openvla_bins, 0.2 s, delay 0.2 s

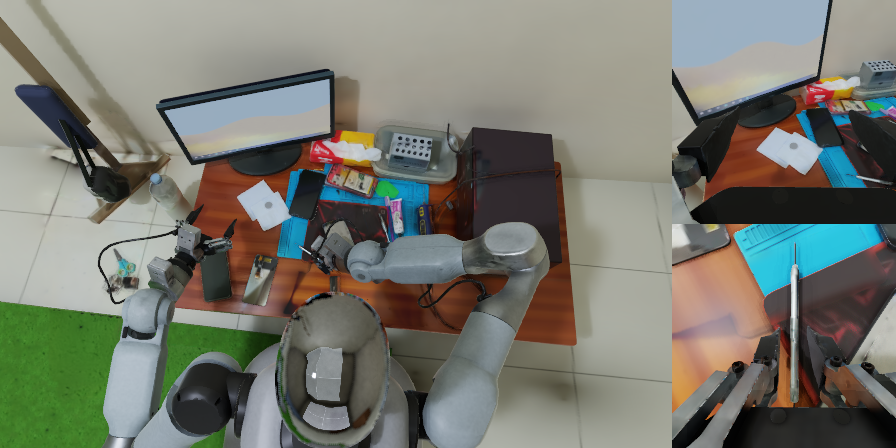R -59 103 1341, -46 4 89, 56 -77 32, 23. L -296 -29 1111, 36 -73 58, 93 36 -12, 92. Camera 1308, 2 -36 -93

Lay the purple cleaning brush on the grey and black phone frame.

130 125 119 127 128 128 66 128 128 128 128 128 128 255
